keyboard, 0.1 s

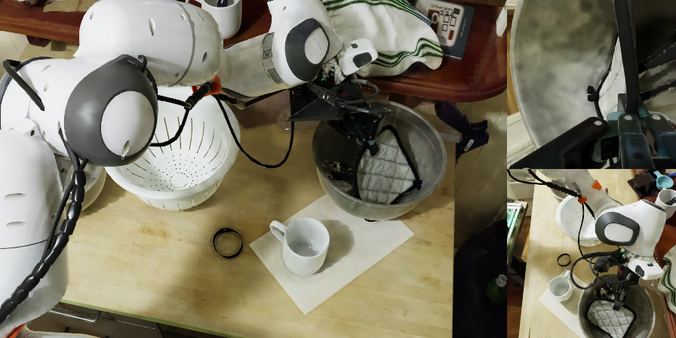R 227 896 636, 50 78 -37, -63 63 46, 5. Camera 1025, 0 84 55, 100 0 0

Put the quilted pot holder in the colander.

> x4
